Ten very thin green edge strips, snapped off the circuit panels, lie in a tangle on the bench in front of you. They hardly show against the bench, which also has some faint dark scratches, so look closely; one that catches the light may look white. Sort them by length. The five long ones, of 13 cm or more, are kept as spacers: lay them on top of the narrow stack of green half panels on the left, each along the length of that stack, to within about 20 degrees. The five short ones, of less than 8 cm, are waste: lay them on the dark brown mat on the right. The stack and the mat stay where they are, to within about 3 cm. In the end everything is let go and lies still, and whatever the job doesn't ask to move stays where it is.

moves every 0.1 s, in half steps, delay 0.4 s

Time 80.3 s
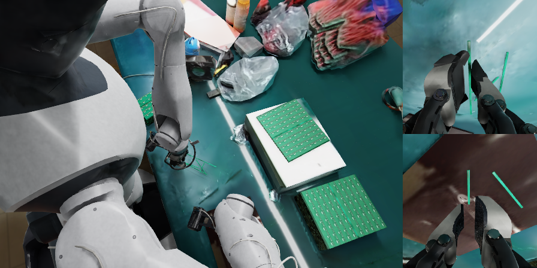C562 R524730282499600501534499594011e532610228 L482734344501600499548501588002e477607391

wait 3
R490500522 L489486519500498500498
R478500545 L480472537500494500498
R469500565 L475464550500484500498
R464500569 L473462553500478500498
R465500567 L474462552500478500498
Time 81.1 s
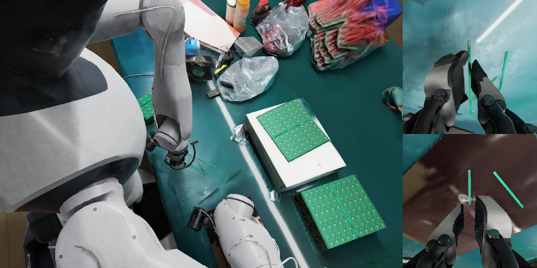C562 R524730283499600500535500594011e533610230 L481733345501600499547501588002e476605393

R466500566 L473462549500476500498
R465502567 L471462553500472500498
R468502562e504532550 L474466547500474500498
R468500562e501534548 L474470552500472500498
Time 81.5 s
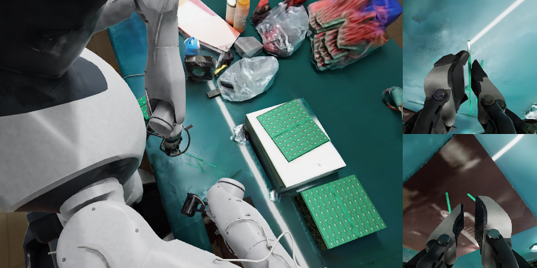C562 R518729295499600500535500594011e537614240 L476725356501600499535500594002e471599404

R464502565 L471472557500470500498e452466546
R471502557 L474480547500476500498e463468530
R471500557 L476484548500474500498
R468500562 L468486558500466500498
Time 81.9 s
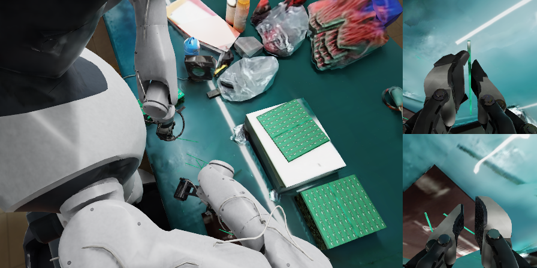C562 R512729307500600500535500594011e538618251 L470718366501600499516501599002e463594415

R476500548 L476492544500476500498
R475500546e491526536 L478496540500476500498
R473502553e487530543 L474496552501466498498e451484527
R465502563 L468500558500460500498e443486528
